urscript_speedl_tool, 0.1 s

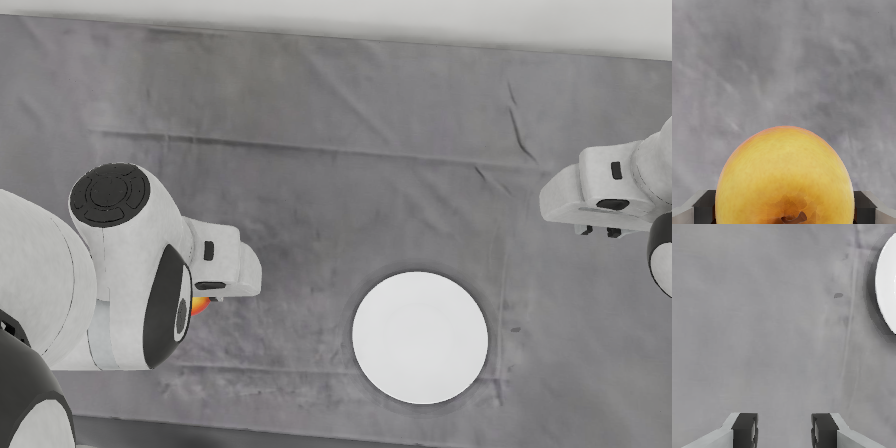R 330 848 363, -18 98 -1, -98 -18 3, 30. L -185 855 280, 3 100 1, 100 -3 1, 65. Camera 951, 0 92 40, 100 0 0

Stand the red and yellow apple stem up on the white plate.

speedl(in_tool([-0.009, -0.010, -0.007, 0.00, 0.00, 0.00]), a=5) # right
rq_move(154) # right
speedl(in_tool([-0.007, 0.089, 0.002, 0.00, 0.00, 0.00]), a=5) # left
rq_move(56) # left
